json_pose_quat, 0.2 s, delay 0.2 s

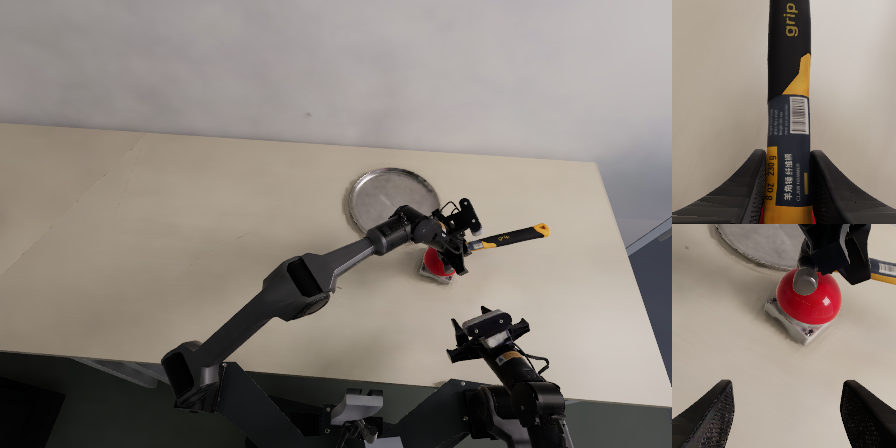R 160 -254 144, 77 22 -60, 40 -90 19, 61. L 342 -263 118, 18 -69 -70, -96 -28 3, 25. Camera -112 27 959, 50 2 -86, 8 -100 2
{"right": {"position": [0.160, -0.254, 0.144], "rotation": [0.010, -0.864, -0.229, -0.449], "gripper": 0.061}, "left": {"position": [0.342, -0.263, 0.118], "rotation": [0.243, 0.743, -0.547, 0.298], "gripper": 0.025}}

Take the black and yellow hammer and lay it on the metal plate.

{"right": {"position": [0.162, -0.255, 0.147], "rotation": [0.011, -0.860, -0.230, -0.456], "gripper": 0.062}, "left": {"position": [0.351, -0.268, 0.124], "rotation": [0.240, 0.735, -0.541, 0.332], "gripper": 0.000}}
